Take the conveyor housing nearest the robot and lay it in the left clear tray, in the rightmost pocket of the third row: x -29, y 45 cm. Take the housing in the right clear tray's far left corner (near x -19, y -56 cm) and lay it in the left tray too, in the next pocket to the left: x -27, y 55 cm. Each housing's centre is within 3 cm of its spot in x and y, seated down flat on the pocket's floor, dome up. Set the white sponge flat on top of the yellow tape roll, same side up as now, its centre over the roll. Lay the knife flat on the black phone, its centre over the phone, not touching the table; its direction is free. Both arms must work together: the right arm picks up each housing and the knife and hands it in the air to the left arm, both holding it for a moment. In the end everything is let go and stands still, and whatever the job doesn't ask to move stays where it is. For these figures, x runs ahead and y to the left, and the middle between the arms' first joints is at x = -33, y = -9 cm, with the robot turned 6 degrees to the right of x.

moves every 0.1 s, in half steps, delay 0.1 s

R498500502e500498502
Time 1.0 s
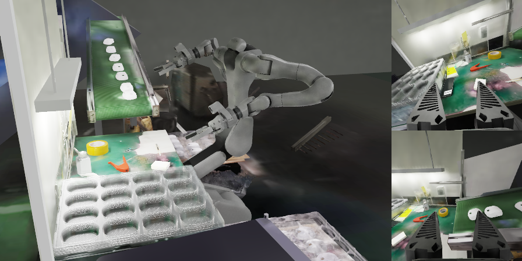C520 R441604784413537469467502594118e551628848 L488655642412537470480529594119e637592640

R488498506e500492506
R476496514e500484512
R466498516e500474518
R456500520500498498500e498468522
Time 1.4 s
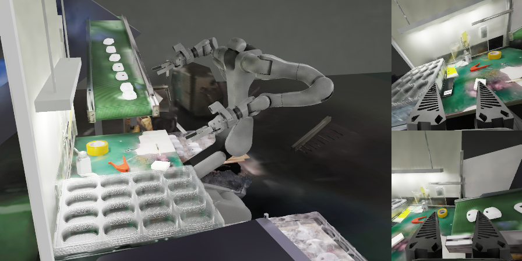C520 R437603787412537469467501595118e550625850 L488655642412537470480529594119e637592640

R448504524502496496500e496460526
R442508528504496496500e494454528
R438518528506494496500e492454526
R436528526508492494500e490454524
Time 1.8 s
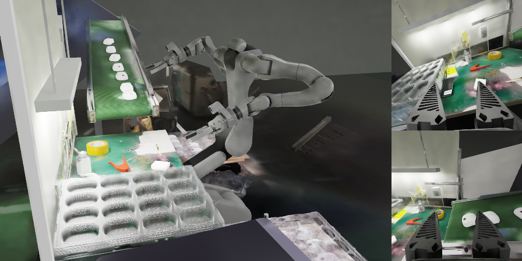C520 R425604793413539468465499594118e549617854 L488655642412537470480529594119e637592640

R436538526510492494500e486454524
R440548524512492494500e486456520
R446558522514490492500e484458518
R454564520516488492500e482460516
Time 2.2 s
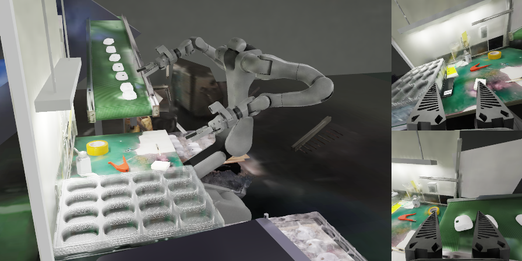C520 R413610798416543467460493592118e547610858 L488655642412537470480529594119e637592640

R462566518518488492500e482464512
R472566516516488490500e482470510
R480560512514490492500e484476508
R488548508510492494500e490484504
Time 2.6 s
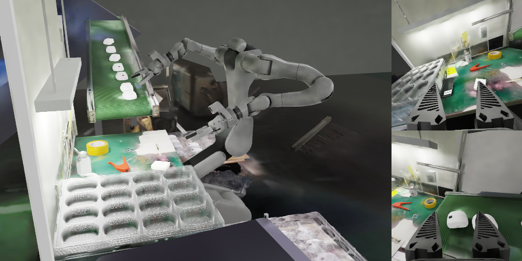C520 R405624802422552466452484586118e543603860 L488655642412537470480529594119e637592640

R494532502506496494500e492490502
R498514502e496494502
R500508500
R502504502
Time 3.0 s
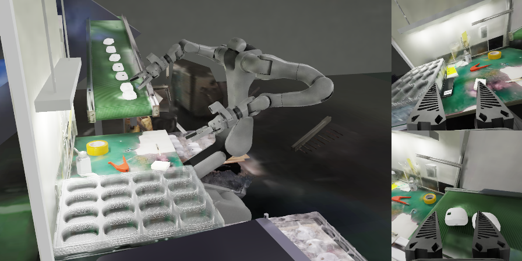C520 R404627802423554466450482585118e542602861 L488655642412537470480529594119e637592640

hold
hold
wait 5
R498502500500500500495 L500500500500500500495
R498504500500500500495 L500500500500500500495
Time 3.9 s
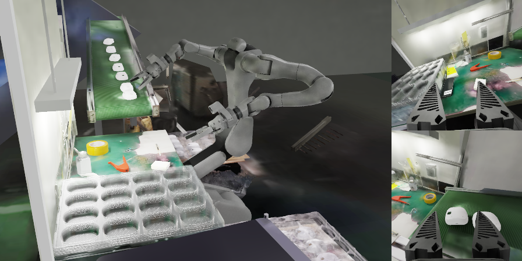C520 R404628802424555466450483585116e542601861 L488655642412537470480529594117e638592640

R498508498500498500493 L500500500500500500493
R496514496500498500493 L500500500500500500493e514514522
R496518494500498500493 L500500500500500500493e516516526
R494516492500498500495 L500498496500498500493
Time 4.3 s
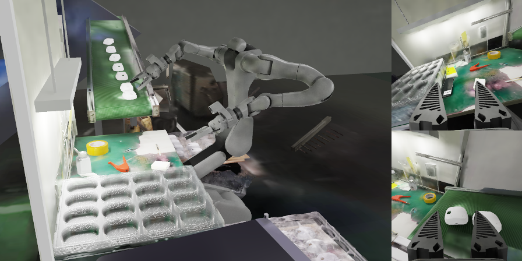C520 R404629802424555466450482585105e542602861 L488656643412538470480529594106e639593642

R490518492 L500498498500500500493
R488520492 L500498500500500500493
R486522494 L500500500500500500493e510510518
R484522494 L500500500500500500493e510514520
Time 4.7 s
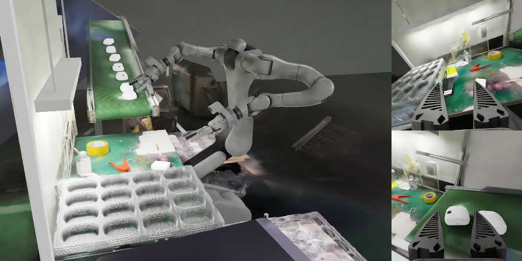C520 R402633801424555465449483584103e541602861 L488656643412538470480529594094e640594644

R484520494 L500498498500500500493
R484520494 L500498500500500500493
R486520494
R486518494
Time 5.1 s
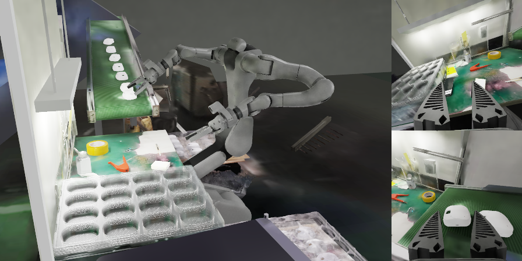C520 R399637801424555465449483584103e540602860 L488656643412538470480528594085e641595646

R488514494 Le508512518
R492508496 Le510514520
R494504496
R496502498
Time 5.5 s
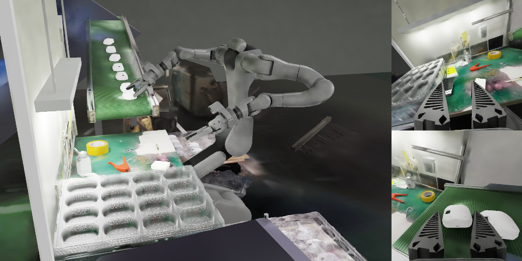C520 R398639800424555465449483584103e538602860 L488655642412538470480529594084e642596648

hold
hold
hold
hold
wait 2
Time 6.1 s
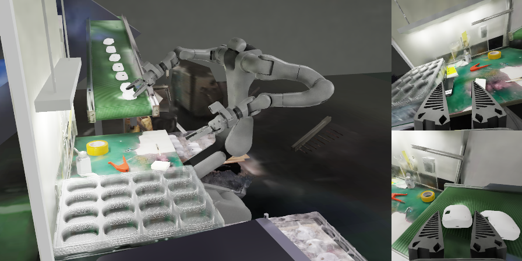C520 R397639800424555465449483584103e538602860 L488655642412538470480529594084e642597648

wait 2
R500500500500500500495
R500500500500500500495
R500500500500500500493
R500500500500500500493
R500500500500500500493
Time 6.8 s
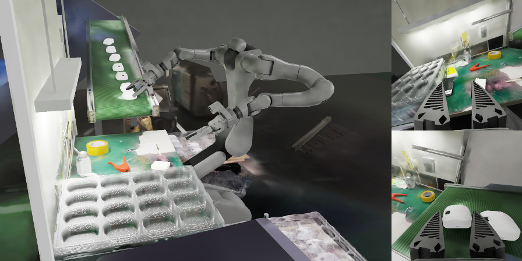C520 R397639800424555465449483584093e538602860 L488655642412538470480529594084e642597648

R500500500500500500493
R500500500500500500493
R500500500500500500493
R500500500500500500495
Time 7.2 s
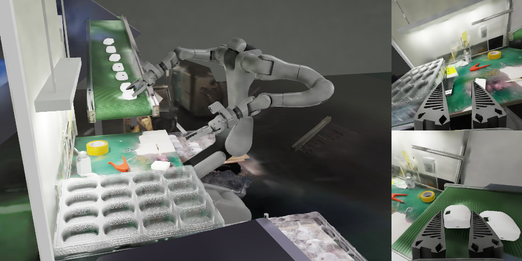C520 R397639800424555465449483584085e538602860 L488655642412538470480529594084e642597648

R500500500500500500495
R502496500500500500507
R502492498
R504484498
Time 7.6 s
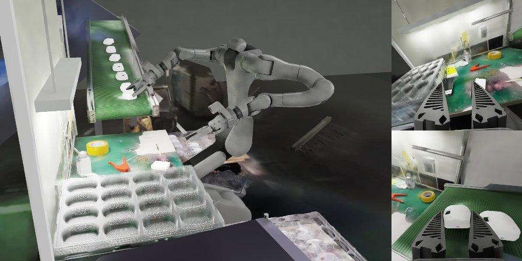C520 R398639800424555465449483584085e538602860 L488655642412538470480529594084e642597648

R504476498
R506476498 Le506510514
R504484500 Le506510516
R504486500
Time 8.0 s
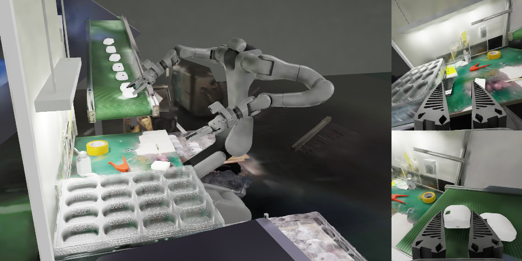C520 R398636799424555465449483584085e538602860 L488656643412538470480529594084e643597649

R504484500
R502482500
R502484500
R504486500
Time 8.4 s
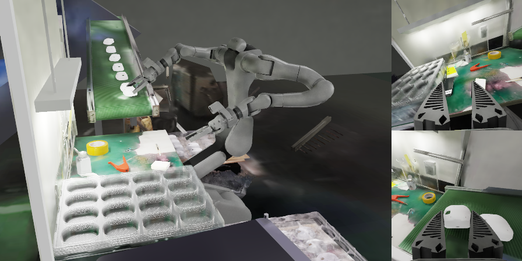C520 R399634799424555465449483584085e537602860 L488655642412538470480529594084e643598650

R504488500 Le504510514
R502488500 Le506510516
R502488500
R502488498
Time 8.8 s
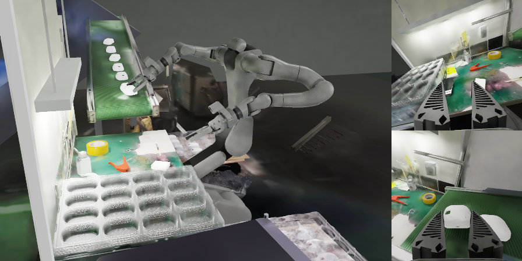C520 R399632799424555465449483584085e537601860 L488655643412538470480529594084e644599652

R502488498
R502490498
R502490498
R502490500 Le504508512
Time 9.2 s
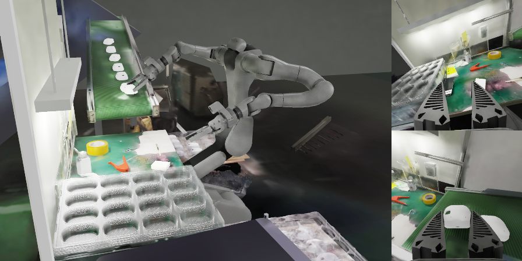C520 R399631799424555465449483584085e537601861 L488655642412538470480529594084e644599652

R502490500 Le504508514
R502492498
R504492498
R502490498
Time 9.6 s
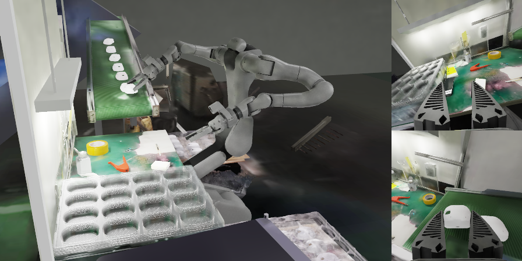C520 R400630799424555465449483584085e537601861 L488655642412538470480529594084e644600654

R502490500
R502492500
R502492500
R502490500 Le504508512
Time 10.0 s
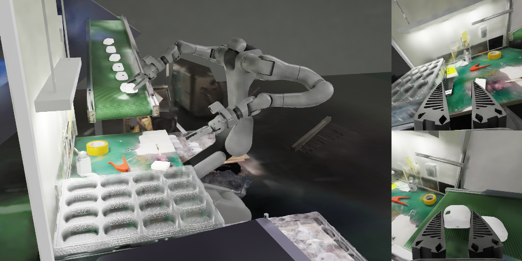C520 R400629799424555465449483584085e536601861 L488655642412538470480529594084e644600654

R502490500 Le504508514
R502494498
R502496498
R502496498
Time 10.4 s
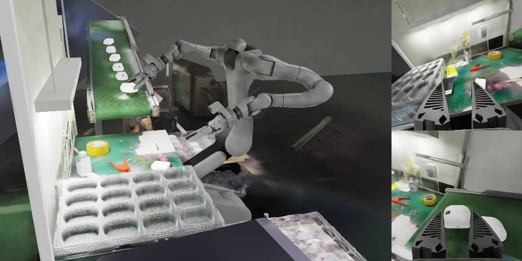C520 R400628799424555465449483584085e537601861 L488655642412538470480529594084e645601656

R500496500
R500496500
R500496500
R502496500
R502496500
R500496500
R500496500
R500496500
R502496500
R502496500
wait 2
R500498500e504504500
R500500494500496506500e510512498
R500504482498492510500e522524494
R506508468498486512500e528536490
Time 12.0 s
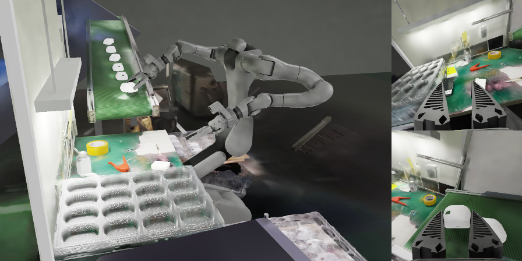C520 R400628797423553463447481583085e538604860 L488655642412538470480529594084e645601656

R510504452498480516500e532544486
R520502434498474520500e536554480
R533500418498470522500e540560474
R545498402498466524500e538562470
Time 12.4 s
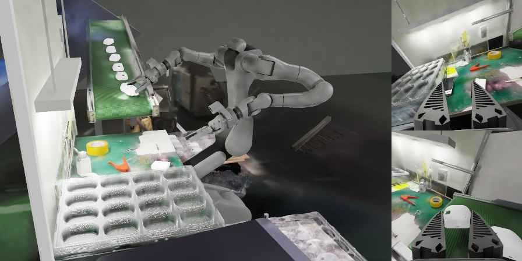C520 R403630787424545452438475574085e544611857 L488655642412538470480529594084e645601656

R557498390500464524500e536562464
R567496385502462524500e530562460
R573494385502462522500e524558460
R571492395502466520500e520550460
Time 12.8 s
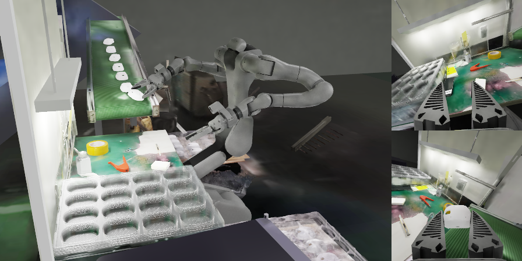C520 R415632765433534434426463556085e550623850 L488655642412538470480529594084e645601656

R565494408502472518500e516542464
R553494430502478514500e512532472
R534496458502486508500e506520482
R514496482500494504500e502508492
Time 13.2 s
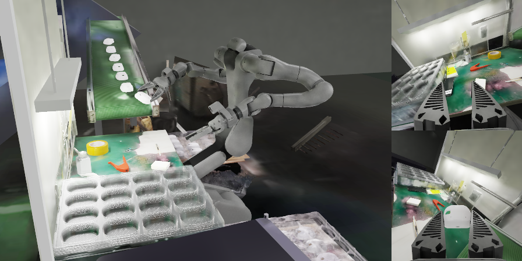C520 R427631749443529424422454541085e553631844 L488655642412538470480529594084e645601656

R506500492
R504502496
R502504498
R502504498
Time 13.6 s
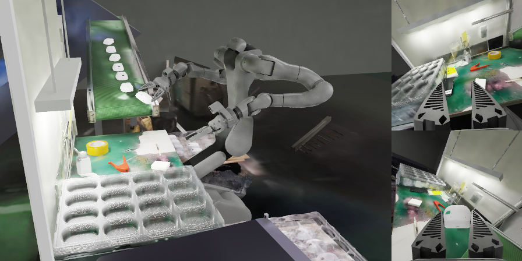C520 R428630748443528423422453540085e554632843 L488655642412538470480529594084e645601656

R502504498
R502504498
R502504498
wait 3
R502502494e498502500
R502506484502496502500e492508496
R502510468506492506500e484516490
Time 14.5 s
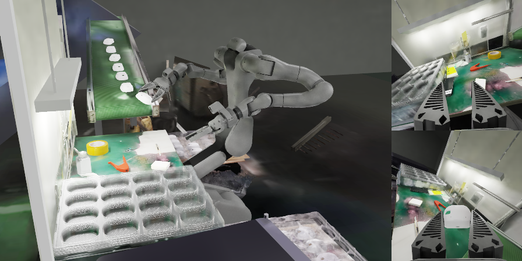C520 R429632747444529422421452539085e553632843 L488655642412538470480529594084e645601656

R502512450508490512500e476524482
R505514432508488516500e472530476
R509512418510484518500e464534472
R511510406512480522500e454534470
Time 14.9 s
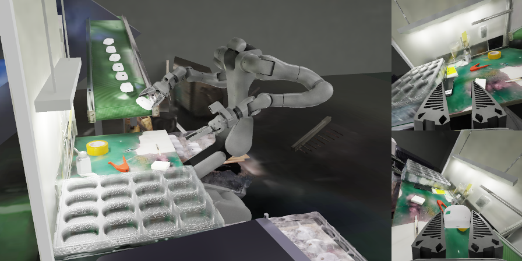C520 R431637733449530419423443528085e548638838 L488655642412538470480529594084e645601656

R515508396514478526500e448534468
R521506390516478528500e446534464
R525502386518476532500e442532462
R531498382518474536500e440528462
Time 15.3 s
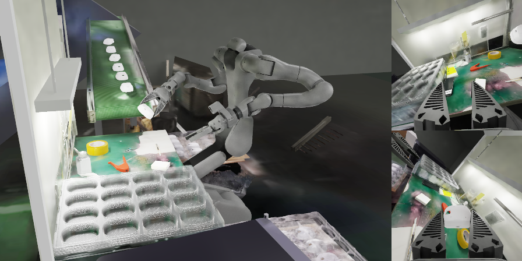C520 R436642711457531415432427507085e539644831 L488655642412538470480529594084e645601656

R537498384520474538500e438522464
R539498392520476540500e440518466
R541494398520476542500e440512468
R543494408518476542500e442508470
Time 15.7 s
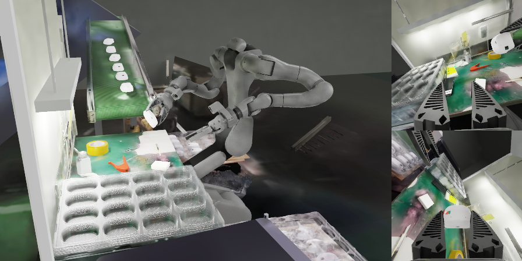C520 R446645688465534413454413484085e528648824 L488655642412538470480529594084e645601656

R539494420518478540500e444504474
R537498432518480538500e448502478
R530496442514484536500e454500482
R526498454512486532500e462498486
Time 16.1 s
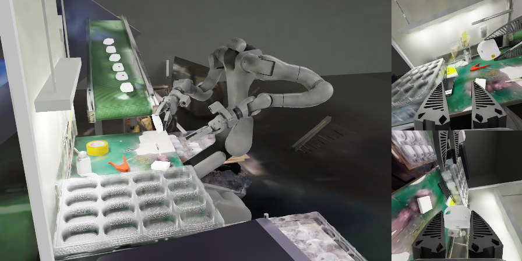C520 R455646674468536412479407470085e520649820 L488655642412538470480529594084e645601656

R520498466510490526500e468496488
R514498476508492520500e476496492
R506494486504496512500e484498494
R500494494e492498498
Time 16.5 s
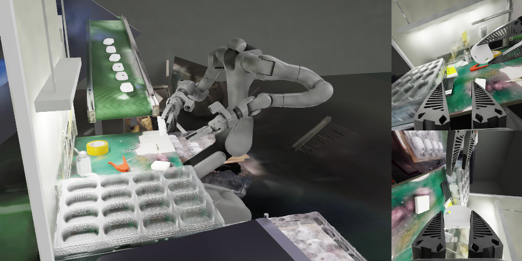C520 R459647668468537412497407462085e514649818 L488655642412538470480529594084e645601656

hold
hold
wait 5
L492504510508500506500e498512506
L472508540528498518500e496542526
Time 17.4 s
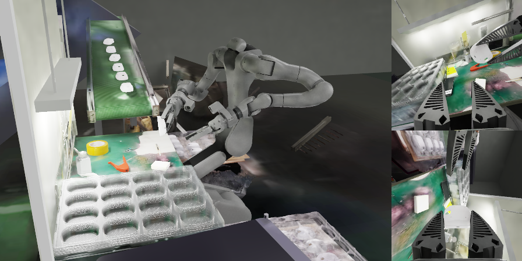C520 R459647667468536413498407462085e513649818 L488656643412537470480528594084e645602657

L445502574548496532500e488578550
L421476591562496546500e476602566
L415448591564496552500e463604568
L425434573554494548500e460590560
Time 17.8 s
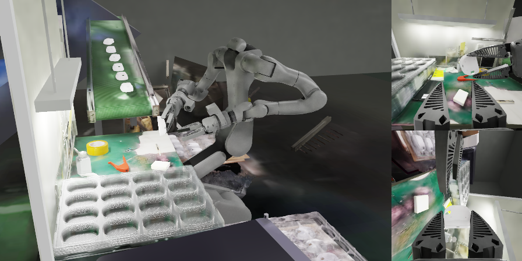C520 R459647667468536413498407462085e513649818 L476655661405524481477487597084e642615666

L452446542534496534500e468560540
L478472510512498516500e484526518
L494492498
hold
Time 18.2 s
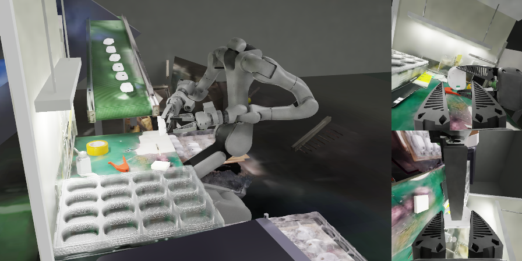C520 R459647667468536413498407462085e513649818 L468646669402509483480464591084e637626673

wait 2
L498500498
L494500498
L486502496
L482506496
L486504498
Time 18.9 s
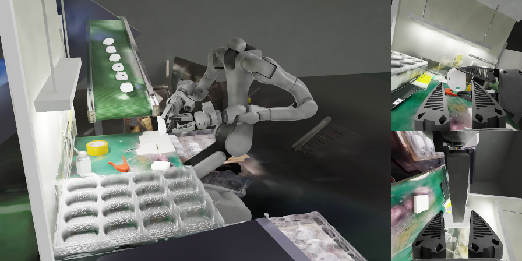C520 R459647667468536413498407462085e513649818 L466646669402509483481464591084e635628673

L488504498
L486506496
L486506496
L490504498
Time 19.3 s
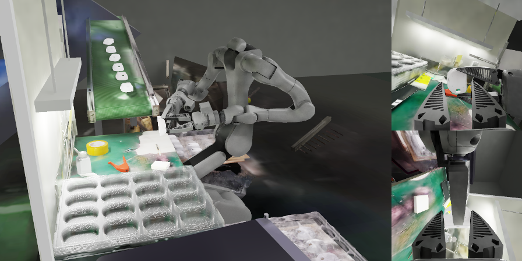C520 R459647667468536413498407462085e513649818 L463646668402509483481464591084e633631673

L490504498
L490506498
L490504498
L490504498
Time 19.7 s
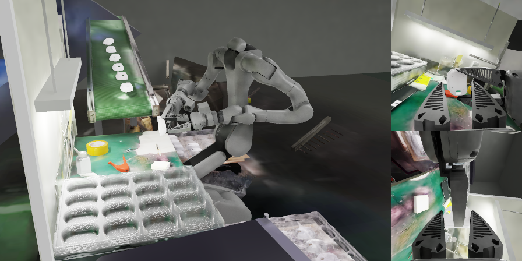C520 R459647667468536413498407462085e513649818 L461646668402509483481464591084e631633672

L490504498
L490506498
L490506498
L490506498
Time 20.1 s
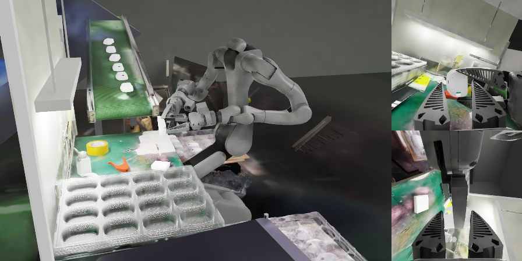C520 R459647667468536413498407462085e513649818 L459646667402509483481464591084e629635672

L490504500
L492504500
L492506498
L492506498
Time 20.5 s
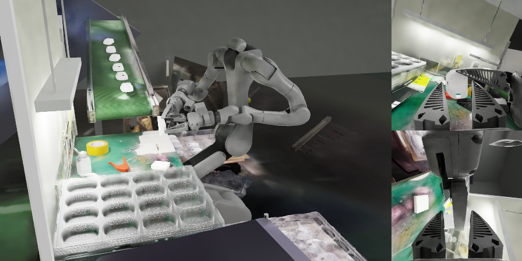C520 R459647667468536413498407462085e513649818 L457646667402509483481464591084e627636672

L494504498
L498504500
L500506500
L500506500
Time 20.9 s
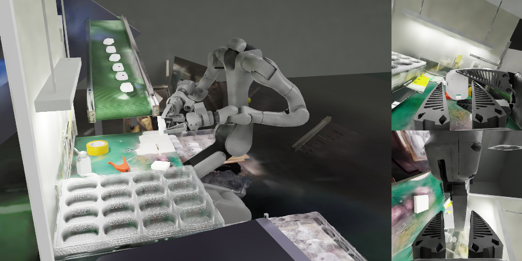C520 R459647667468536413498407462085e513649818 L456646667402509483481464591084e627637672

L500504500
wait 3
L502504500502500498495
L502504500502500500495
L500500498500500500493
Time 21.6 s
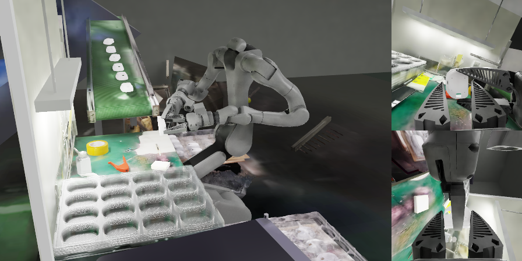C520 R459647667468536413498407462085e513649818 L456647667402509483480464591081e627637672

L500500498500500500493
L500500500500500500493
L500498498500500500493
L500498498500500500493
